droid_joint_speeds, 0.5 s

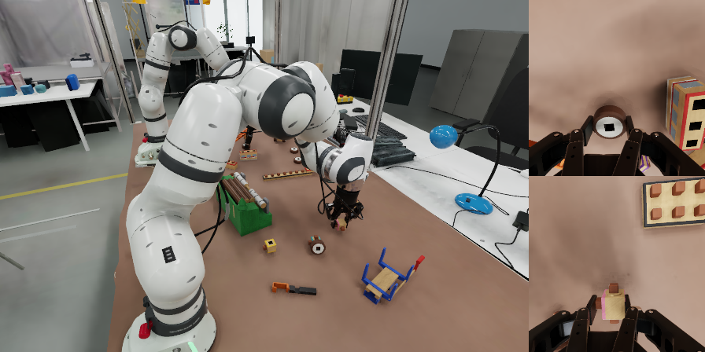R joints 9 29 8 -114 -3 141 -55, 574 -355 44, -4 0 -100, 96 -28 -4, 43. L joints -5 22 -8 -126 8 132 0, 468 435 37, -25 10 -96, -32 -95 -1, 51. Camera 53 -936 716, 30 79 -53, 93 -36 0

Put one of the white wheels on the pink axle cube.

[-0.10, -0.10, 0.13, 0.01, 0.18, -0.11, -0.27, 0.97, -0.04, -0.23, -0.07, -0.05, -0.08, -0.04, 0.03, 0.87]
